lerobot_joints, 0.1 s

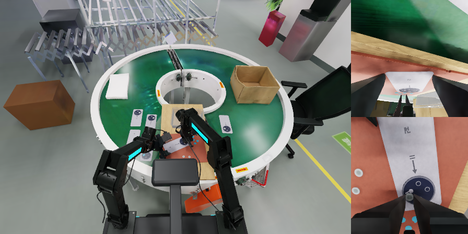R joints 27 132 119 -76 1 101, 406 -58 86, -1 0 -100, 97 26 -1, 12. L joints -17 103 59 -15 30 39, 368 56 70, 29 -59 -76, 90 44 1, 74. Camera -104 27 922, 64 -2 -76, -1 -100 2
{"right_j1.pos": 26.9, "right_j2.pos": 132.3, "right_j3.pos": 118.6, "right_j4.pos": -75.9, "right_j5.pos": 1.1, "right_j6.pos": 100.9, "right_grip.pos": 14, "left_j1.pos": -16.6, "left_j2.pos": 103.4, "left_j3.pos": 59.0, "left_j4.pos": -15.1, "left_j5.pos": 29.5, "left_j6.pos": 39.0, "left_grip.pos": 88}

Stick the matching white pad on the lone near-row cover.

{"right_j1.pos": 26.9, "right_j2.pos": 132.0, "right_j3.pos": 116.4, "right_j4.pos": -73.6, "right_j5.pos": 1.1, "right_j6.pos": 100.9, "right_grip.pos": 0, "left_j1.pos": -16.6, "left_j2.pos": 103.4, "left_j3.pos": 59.0, "left_j4.pos": -15.1, "left_j5.pos": 29.5, "left_j6.pos": 39.0, "left_grip.pos": 70}
